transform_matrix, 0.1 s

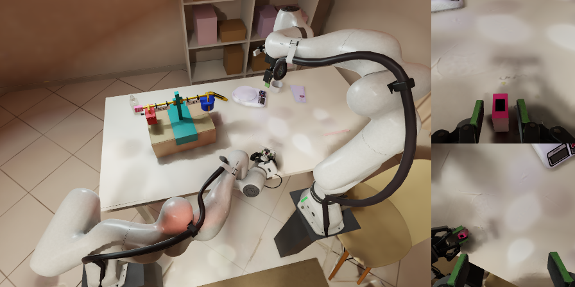R 521 -395 336, 0 0 -100, 57 -82 0, 85. L 307 -342 22, 72 -55 -43, -61 -80 -1, 38. Camera -306 84 1084, 57 -13 -81, -23 -97 0
right matrix: 0.818 0.575 -0.002 0.521 0.575 -0.818 0.000 -0.395 -0.002 -0.002 -1.000 0.336; gripper: 0.085
left matrix: 0.337 -0.605 0.721 0.307 -0.262 -0.796 -0.545 -0.342 0.904 -0.005 -0.427 0.022; gripper: 0.038

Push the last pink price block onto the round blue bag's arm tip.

right matrix: 0.818 0.575 -0.002 0.521 0.575 -0.818 0.000 -0.395 -0.001 -0.002 -1.000 0.335
left matrix: 0.337 -0.605 0.721 0.305 -0.263 -0.796 -0.546 -0.341 0.904 -0.006 -0.427 0.020
